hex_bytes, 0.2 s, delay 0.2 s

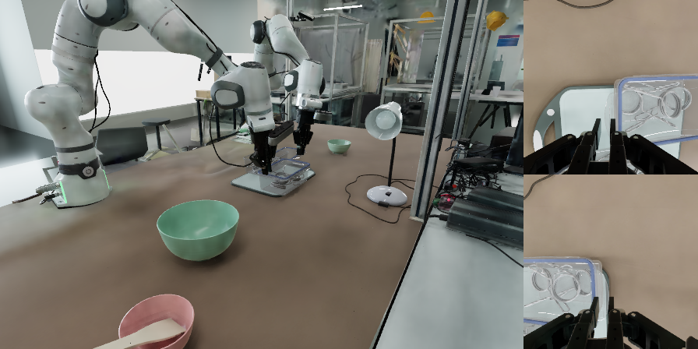R 15 357 982, 12 98 17, -56 21 -80, 17. L 156 353 1186, -12 98 -17, -56 -21 -80, 15. Camera 465, 0 36 93, 100 1 0

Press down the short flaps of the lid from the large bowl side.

80480A81D800800800CF380A80680D800800800D12
